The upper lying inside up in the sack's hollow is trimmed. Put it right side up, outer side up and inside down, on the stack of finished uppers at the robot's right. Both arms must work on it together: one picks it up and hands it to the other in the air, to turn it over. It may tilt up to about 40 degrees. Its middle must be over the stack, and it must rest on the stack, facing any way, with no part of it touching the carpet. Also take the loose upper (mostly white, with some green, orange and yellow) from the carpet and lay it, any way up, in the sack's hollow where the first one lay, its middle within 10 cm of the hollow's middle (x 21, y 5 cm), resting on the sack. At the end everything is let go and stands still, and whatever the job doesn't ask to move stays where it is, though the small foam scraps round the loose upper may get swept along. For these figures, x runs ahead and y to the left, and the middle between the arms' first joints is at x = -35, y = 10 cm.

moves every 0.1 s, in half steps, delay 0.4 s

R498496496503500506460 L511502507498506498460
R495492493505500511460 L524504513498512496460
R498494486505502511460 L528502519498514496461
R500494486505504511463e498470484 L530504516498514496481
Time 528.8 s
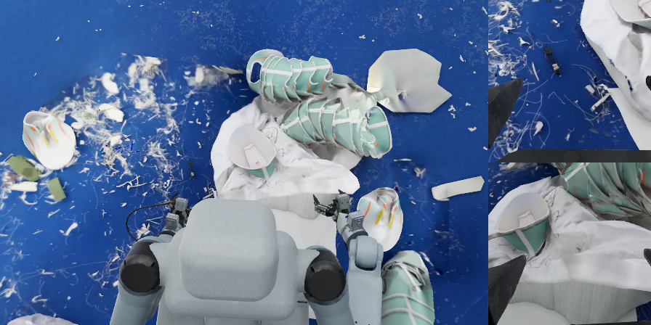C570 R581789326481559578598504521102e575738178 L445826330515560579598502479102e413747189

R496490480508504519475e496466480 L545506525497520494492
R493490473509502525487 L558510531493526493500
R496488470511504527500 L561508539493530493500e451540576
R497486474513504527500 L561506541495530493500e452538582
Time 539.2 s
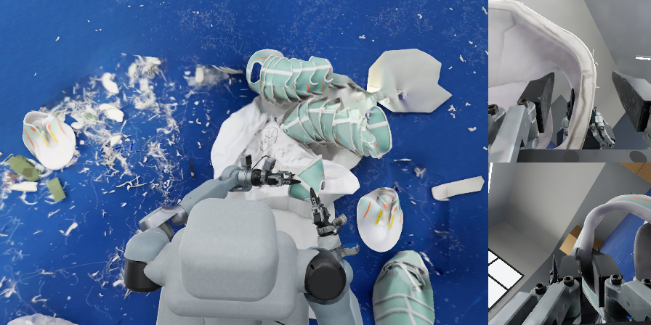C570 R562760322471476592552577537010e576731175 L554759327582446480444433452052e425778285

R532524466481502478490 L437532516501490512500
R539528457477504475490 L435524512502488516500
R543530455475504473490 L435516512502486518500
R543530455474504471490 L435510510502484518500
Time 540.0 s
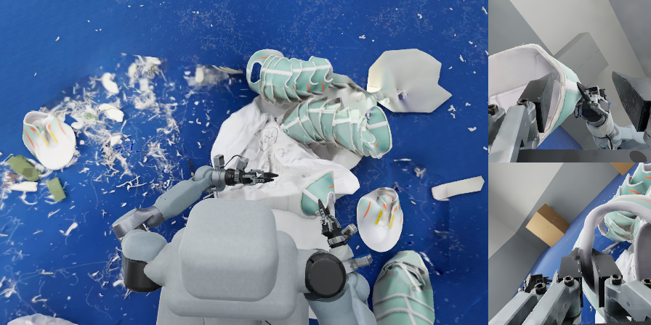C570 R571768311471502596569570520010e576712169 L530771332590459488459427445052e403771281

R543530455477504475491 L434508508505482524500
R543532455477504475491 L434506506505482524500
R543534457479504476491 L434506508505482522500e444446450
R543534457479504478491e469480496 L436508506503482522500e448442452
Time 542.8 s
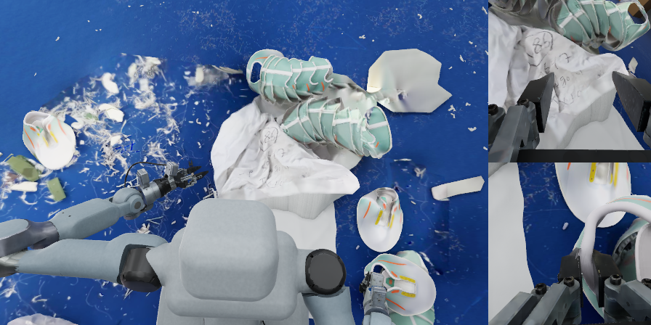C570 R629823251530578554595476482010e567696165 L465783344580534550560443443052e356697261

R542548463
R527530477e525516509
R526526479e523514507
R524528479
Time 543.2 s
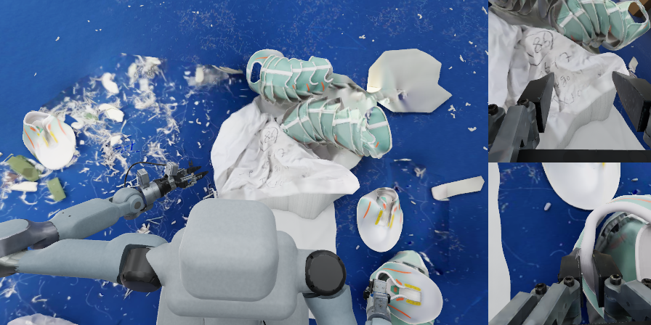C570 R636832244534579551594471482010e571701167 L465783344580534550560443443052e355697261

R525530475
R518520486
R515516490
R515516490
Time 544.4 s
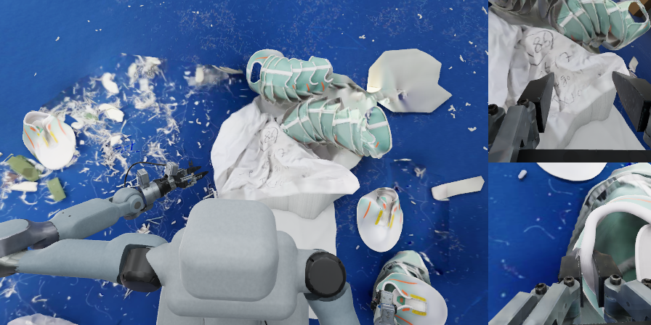C570 R647845234534579551594471482010e577710169 L465783344580534550560443443052e355697261

hold
hold
hold
hold
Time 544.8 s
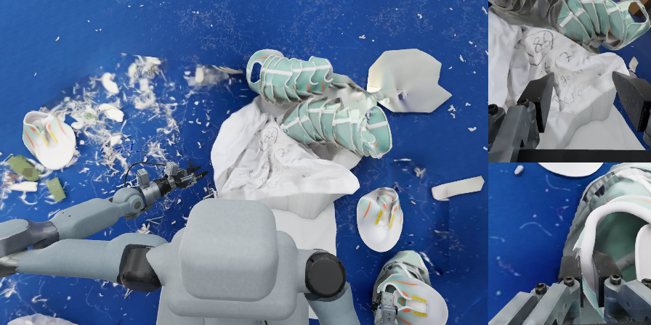C570 R648847233535579551594471482010e578712170 L465783344580534550560443443052e355697261

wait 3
R500504502
R500510500
R500514500
R502508498
R502508500
R500512500
R498514500
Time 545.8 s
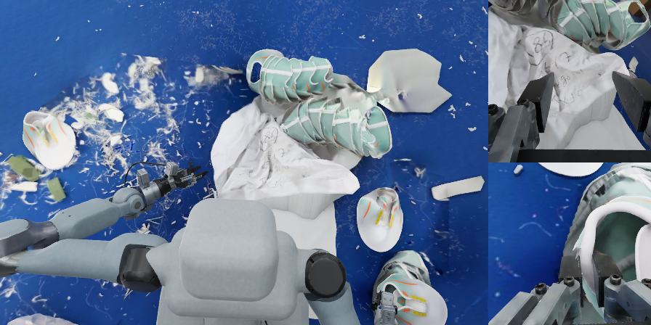C570 R648848233534579551594471482009e578713170 L465783344580534550560443443052e355697261

R498510498
R500500500
R500500500
hold
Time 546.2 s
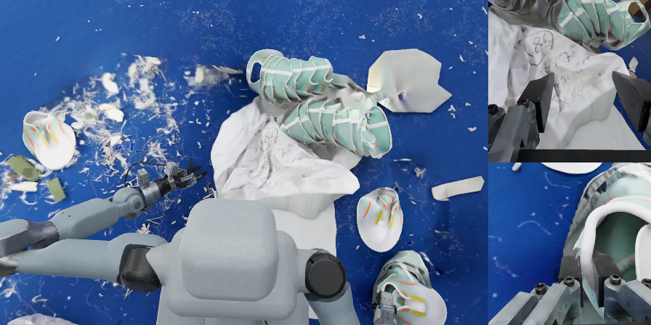C570 R648850234535579551594471482009e578715171 L465783344580534550560443443052e355697261

hold
R498500498500500500527
R498500498500500500527
R498498496500500500521
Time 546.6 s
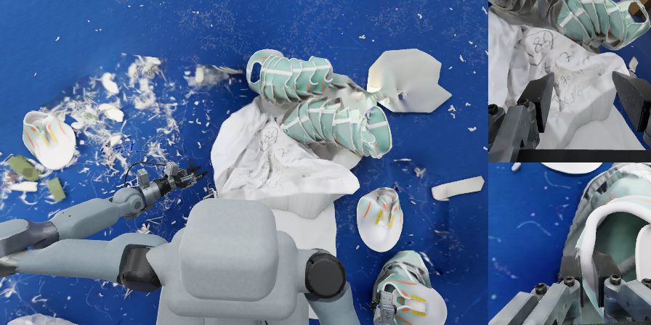C570 R648850234535579551594470482009e579715171 L465783344580534550560443443052e355697261

R498496496500500500506
R491470495
R485444496
R486428504
R490422513
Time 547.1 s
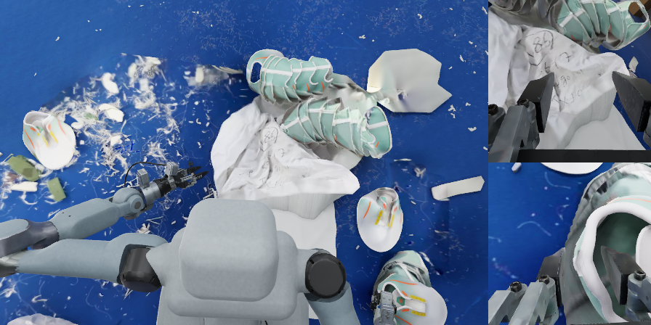C570 R648850234535579551594471482034e578714170 L465783344580534550560443443052e355697261

R495422527
R497426529
R498456520
R499484506
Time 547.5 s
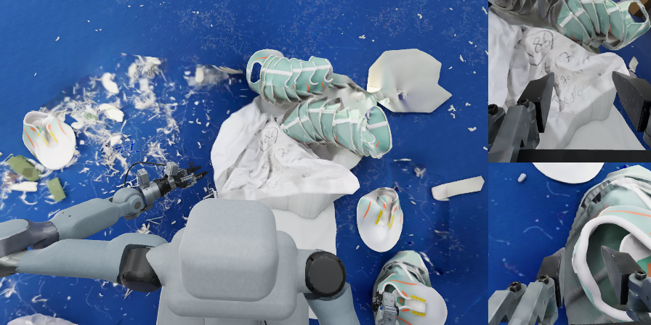C570 R646839234535579551594471481034e576706168 L465783344580534550560443443052e355697261

hold
hold
hold
hold
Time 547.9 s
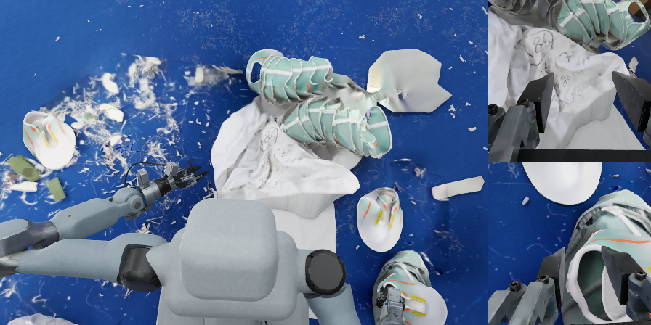C570 R646828238535579551594471482034e575697168 L465783344580534550560443443052e355697261

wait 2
R501502512500504502510
R503502524502510502510
R505500538504510502507
R505500540504510503500
R507502537502512502500
R507502541502512502500
R507502558505516505500
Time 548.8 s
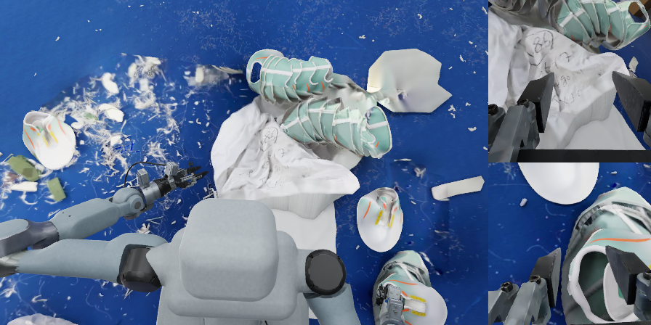C570 R646829240536579549593472477043e575698168 L465783344580534550560443443052e355697261

R512502569507520505500
R512502579507522505500
R512502579507524505500
R510500581507522505500
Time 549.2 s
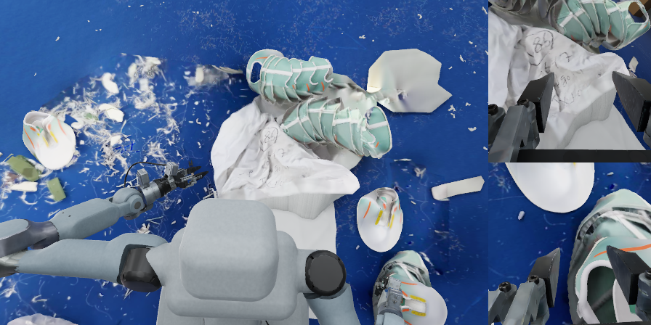C570 R648829246539580546591475467044e575702168 L465783344580534550560443443052e355697261

R510502579507522505500
R512502579507524505500e507580525
R512500581507524505500
R512500581507522505500
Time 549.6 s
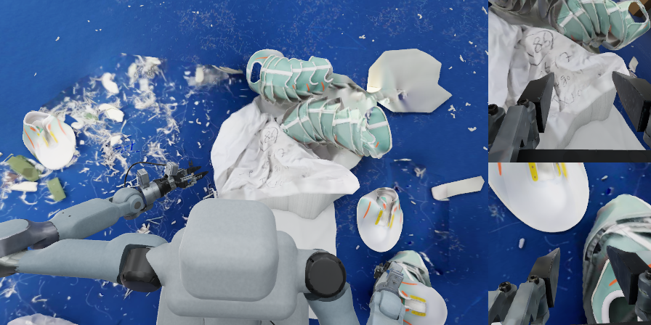C570 R650831259543580541585480451044e577713170 L465783344580534550560443443052e355697261

R514500581507522505500
R514502579507524505500e540558550
R512504579507524505500e551548552
R511506571505522505500
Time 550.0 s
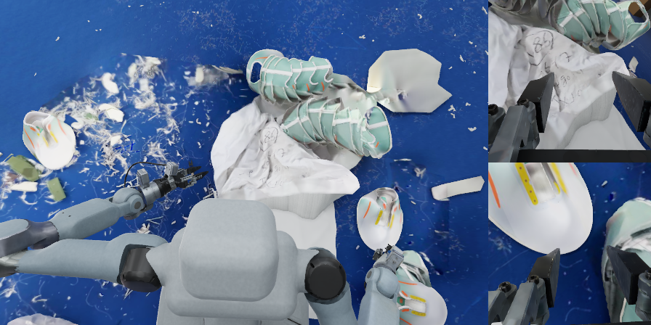C570 R652832272546582535575485436044e579728175 L465783344580534550560443443052e355697261

R511508571505524505500
R513506573505524505500e538554568
R511506575505524507500e551538570
R515504571503522506500
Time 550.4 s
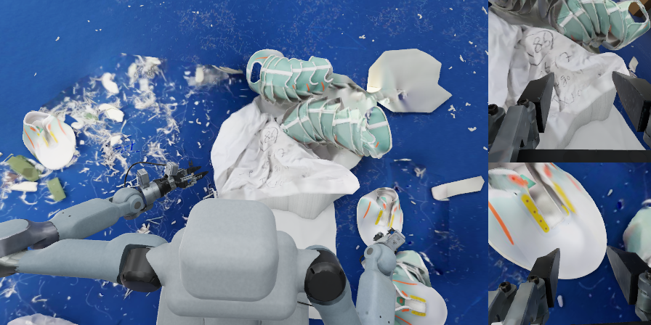C570 R655833286549582529562490422044e585741185 L465783344580534550560443443052e355697261

R513506573505524505500
R513506575507524505500e536534582
R511506575507524505500e544522581
R514506567503524506500
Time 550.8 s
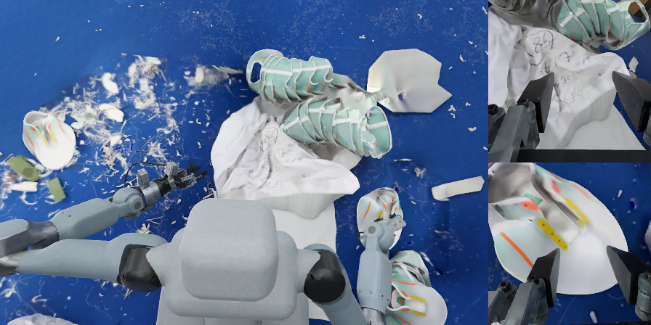C570 R657834299549584522548495412044e592752199 L465783344580534550560443443052e355697261

R510508569503524508500
R515506573505526505500
R513506573505526505500e512524597
R510508569503524508500e512518595
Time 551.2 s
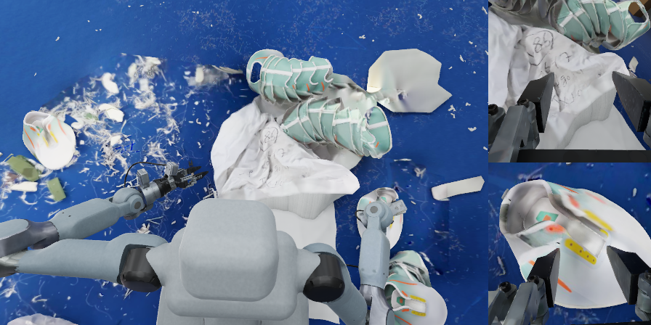C570 R659835313549586516531500405044e597760215 L465783344580534550560443443052e355697261

R514504563503522506500
R509504543502516504500
R504504534502512504500
R506504530500512504500
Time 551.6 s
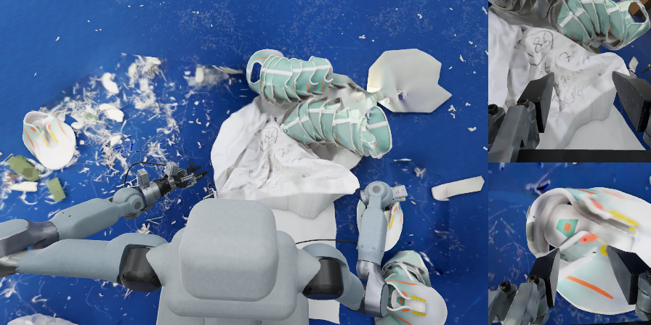C570 R661837326547588509513504401044e598767233 L465783344580534550560443443052e355697261

R506502532500512502500
R504502520500508502500
R502504514500506502500
R504504514
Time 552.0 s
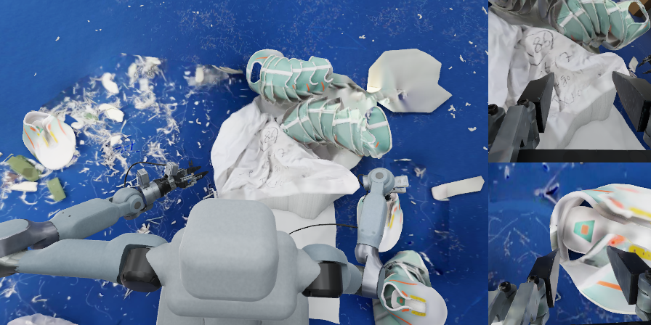C570 R663837335545589506502506400044e598769245 L465783344580534550560443443052e355697261

R502502516500506502500
R504502514500506502500
R504500514500506500500e508494517
R501502512500506500500e508494515
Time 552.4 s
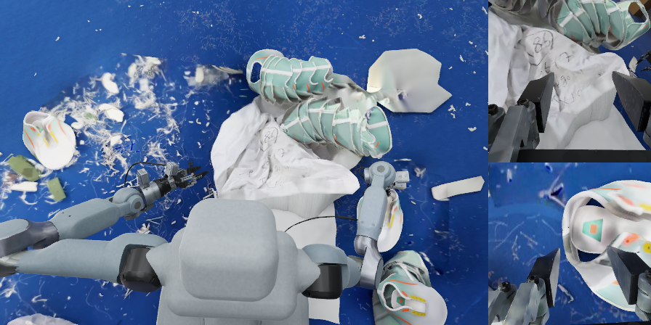C570 R664838339544590504496506400044e598770252 L465783344580534550560443443052e355697261

R503500510
R503500506
hold
hold
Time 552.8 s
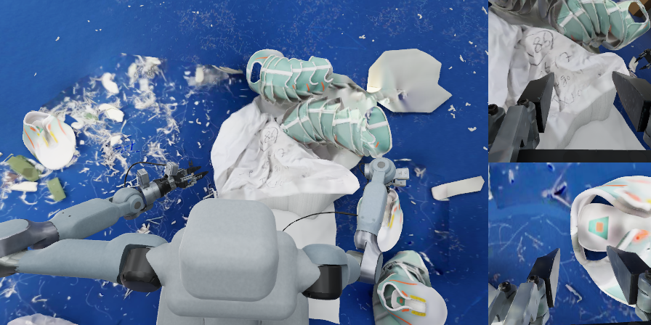C570 R664838342543590503492507401044e598770256 L465783344580534550560443443052e355697261

hold
hold
hold
hold
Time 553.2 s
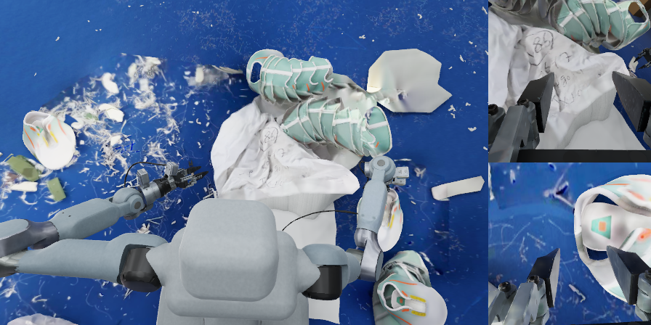C570 R664838343543590502491507401044e598769257 L465783344580534550560443443052e355697261

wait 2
R510514501
R516528502502498502500
R522542499
R526548499500496502500
R526552499
R526550499
R522550499
R520548500
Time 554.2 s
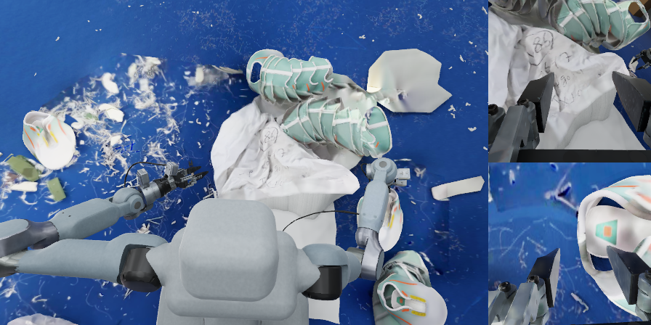C570 R668844344543590504493508401044e599769259 L465783344580534550560443443052e355697261

R516542498
R512534499
R506520499500500500460
R500508500500500502460
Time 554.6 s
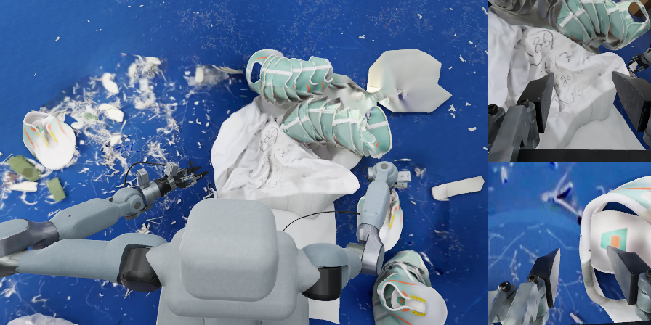C570 R673854345543590505494508401044e599768262 L465783344580534550560443443052e355697261

R496504502500498502467
R496502502500500500487
R498500502500500500491
R498502502500500500491
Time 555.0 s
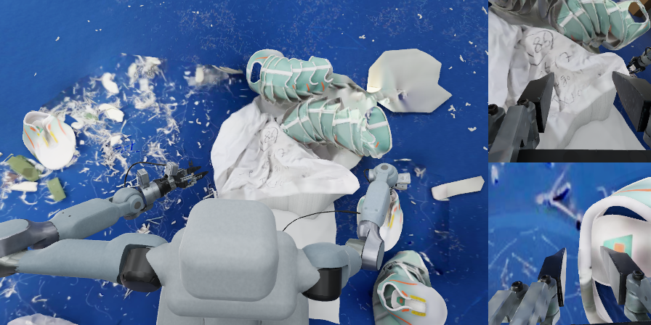C570 R676859344543590504493508401023e600767265 L465783344580534550560443443052e355697261

R498502502500500500491
R484472500500492500491
R469446498500484502491
R462414499502478500491
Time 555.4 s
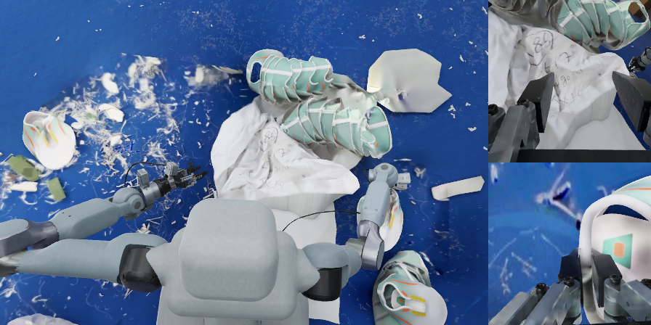C570 R676859344543590504494508400009e600767265 L465783344580534550560443443052e355697261

R457396497504474500491
R450390500504470500491
R449390496502470498491
R441402497502470498491
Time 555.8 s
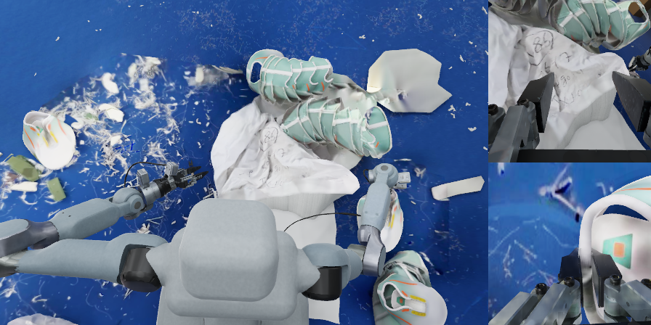C570 R671853343541591506500506400009e601767259 L465783344580534550560443443052e355697261

R437412496504468500491
R437430494502468500491e545446436
R443442493502472498491e556434443
R440456489500470496491
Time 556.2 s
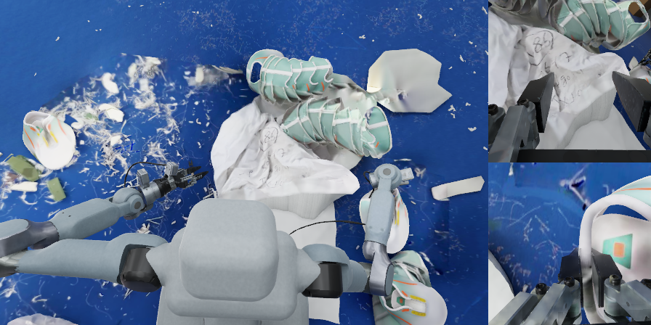C570 R661832342538591515520507402009e605764245 L465783344580534550560443443052e355697261

R432468488498470500491
R435470492500470500491e536440461
R437470494502470500491e546426464
R432478486498470498491
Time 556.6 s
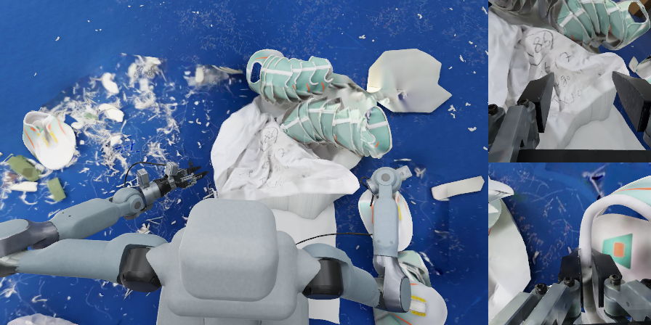C570 R649819341535591524540508409009e612755234 L465783344580534550560443443052e355697261

R428484487498470498491
R426484491500468500491e530438478
R428484491500468500491e536424484
R432488486498470498491
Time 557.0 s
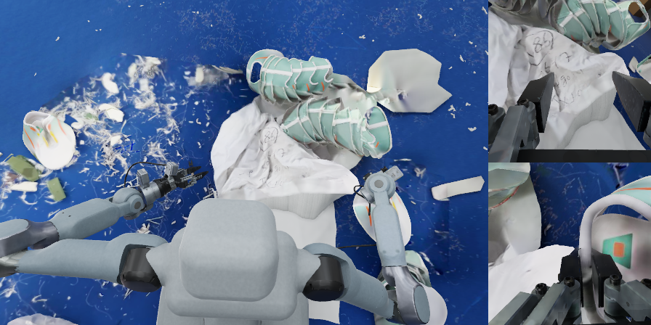C570 R636813340529591530558508419009e618744227 L465783344580534550560443443052e355697261

R428490485498470500491
R426488489500468500491e524440497
R426486491502468500491e531426504
R428488487500468498491
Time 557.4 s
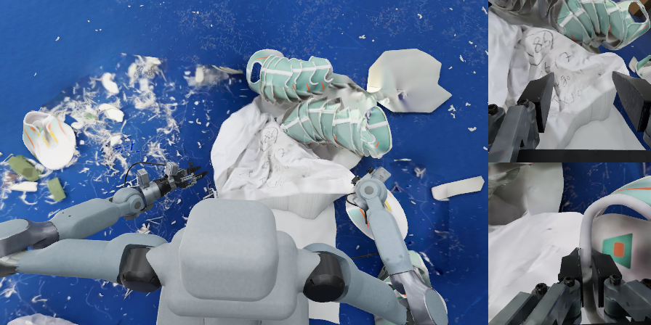C570 R622810338522591535575507434009e623734223 L465783344580534550560443443052e355697261

R428490485498470500491
R426488489498470502491e520450518
R427488493500470500491e525438527
R428492489500468498491
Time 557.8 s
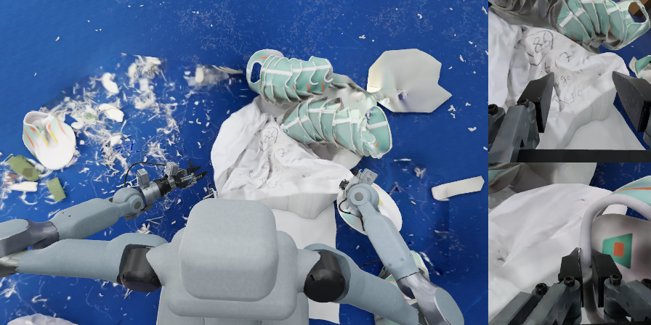C570 R607808336514591540587507452009e627724223 L465783344580534550560443443052e355697261

R424492487500468502491
R424494487498468502491e516456534
R426494489498468500491e522446548
R428492491500468500491
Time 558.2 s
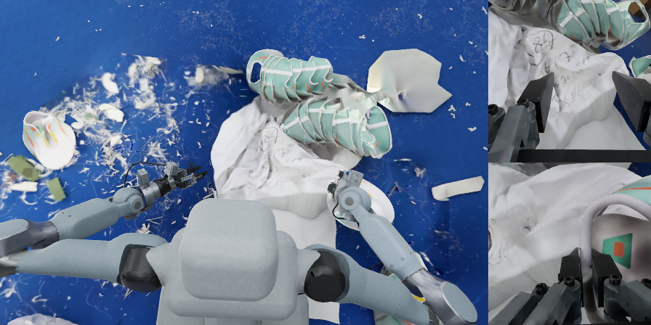C570 R593805335506591542596507472009e630715226 L465783344580534550560443443052e355697261

R426494491500468502491
R424496489500466502491e513458557
R424496489500466500491
R426498489500468500491
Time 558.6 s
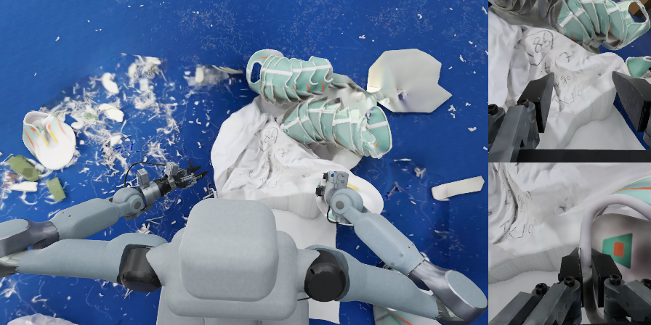C570 R579804334496591542600507494009e633707233 L465783344580534550560443443052e355697261

R426498491500466502491
R426500491498466502491
R427502493498466502491e490446602
R427504495500466502491
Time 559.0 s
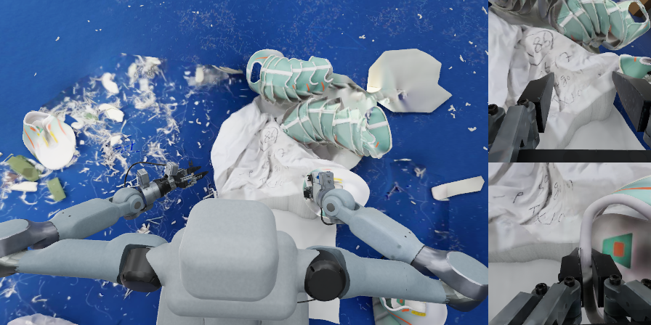C570 R564803333486590540598507518009e635699245 L465783344580534550560443443052e355697261

R433504498502466500491
R431506498500466502491
R430508500500464504491
R432510504502464504491
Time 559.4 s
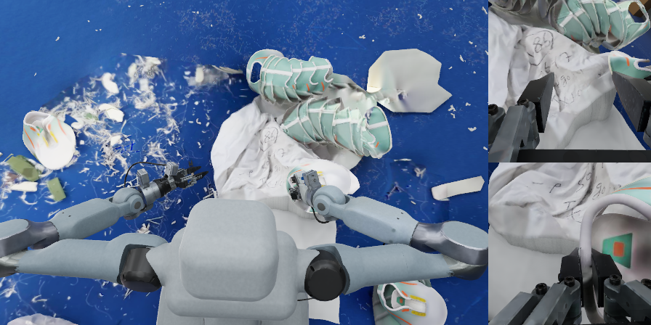C570 R548803332475590536591509541009e634690263 L465783344580534550560443443052e355697261

R434510504502466502491
R434514506500464502491
R433516510500462504491
R442524517502462504491
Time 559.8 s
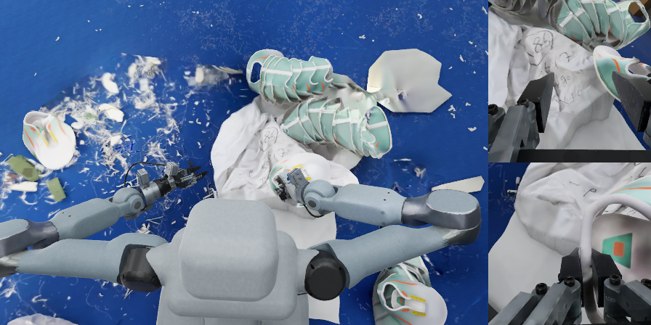C570 R534804332465589529577510563009e628684282 L465783344580534550560443443052e355697261

R446528521502462504491
R455536526502464502491
R461542531504464502491
R472550536504464502491
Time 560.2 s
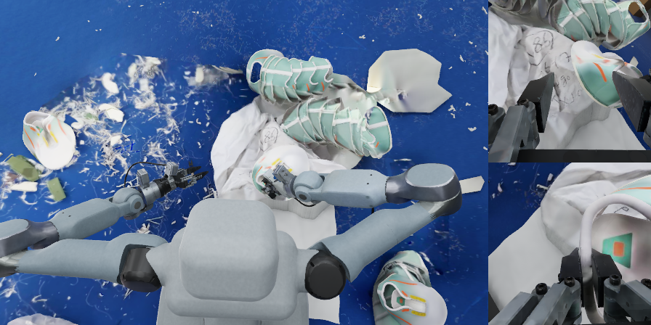C570 R520807333456588519557510582009e619682299 L465783344580534550560443443052e355697261

R479554539502464500491
R489558544502466500491
R494558547504468500491
R502560546504472500491
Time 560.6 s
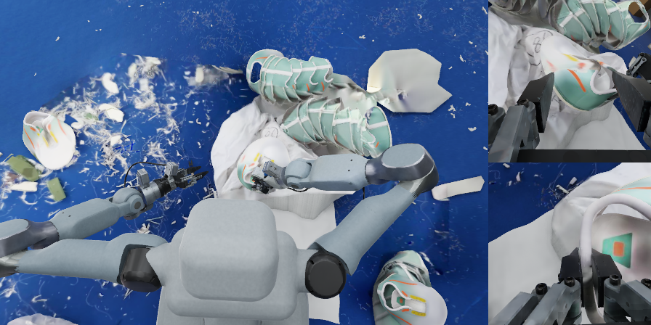C570 R510814338451587508531509595009e608684313 L465783344580534550560443443052e355697261

R503560542502472500491e459546531
R505540528500484500491
R501532528502488500491
R497532523502482500491
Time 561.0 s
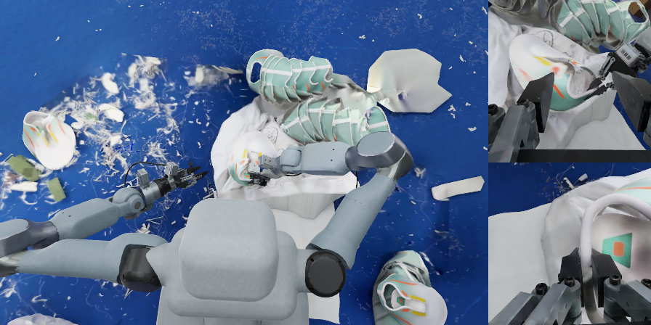C570 R507825345450586497505507600009e597689323 L465783344580534550560443443052e355697261

R497534525502484500491
R502524518500490500491
R501520512500492500491
R499518512500492500491
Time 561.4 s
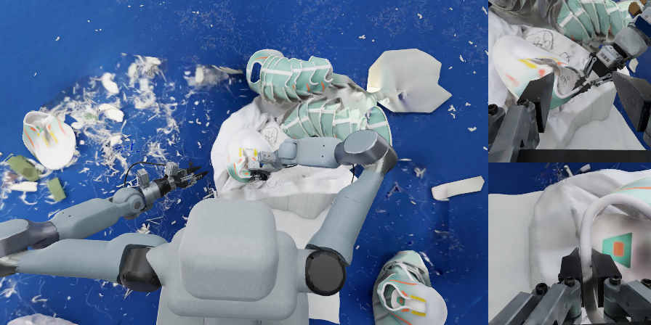C570 R507833351451587490490506599009e591696327 L465783344580534550560443443052e355697261

R499518508500492500491
R501514508
R501514506500496500491
R500514504500494500491e479504509
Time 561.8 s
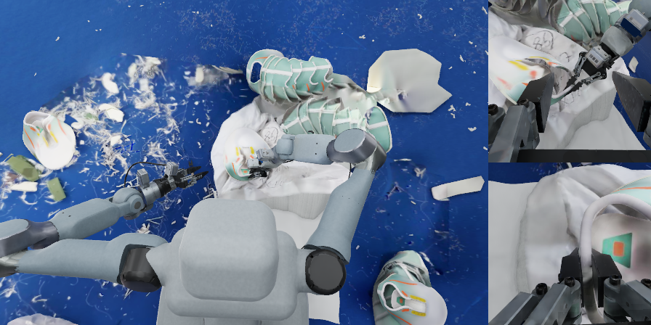C570 R507838354452587487482505598009e586700330 L465783344580534550560443443052e355697261

R498512504500494500491e477504509
R503510506500494500491
R503506506
R502506500
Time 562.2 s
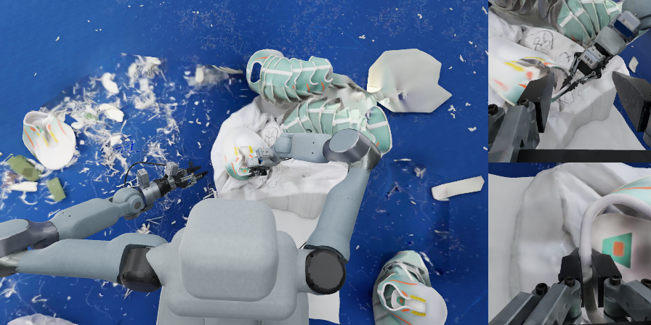C570 R507841356452587485478504597009e583702331 L465783344580534550560443443052e355697261

R500502496
R498502496
R500502496
R500502496
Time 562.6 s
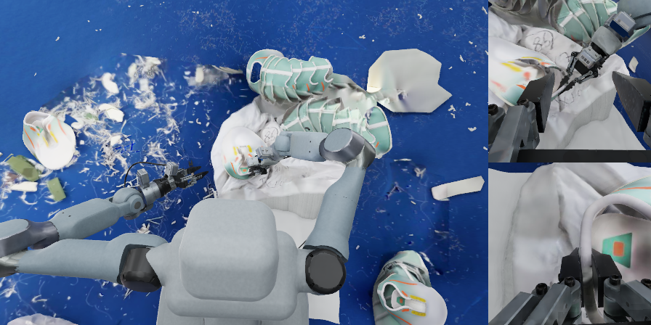C570 R507842358453587484475504597009e580703332 L465783344580534550560443443052e355697261

R500500496
R500500496
R500502496
R500502496
R500500496
R500500496
R500500496
R500500496
R500500496
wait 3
R500506498
R500512500
R500516500
R498508502
R500500500
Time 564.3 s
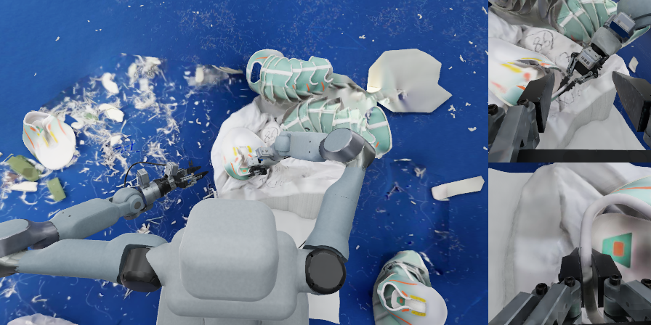C570 R507842357453587484474504597009e580703332 L465783344580534550560443443052e355697261

hold
hold
hold
R500500500500500500536
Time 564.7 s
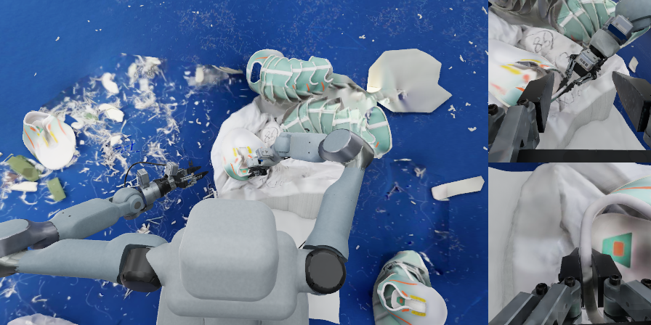C570 R507844357452586483474504597009e580704332 L465783344580534550560443443052e355697261

R500500500500500500536
R502498502500500500530
R502496502500500500511
R519462508
R536430512
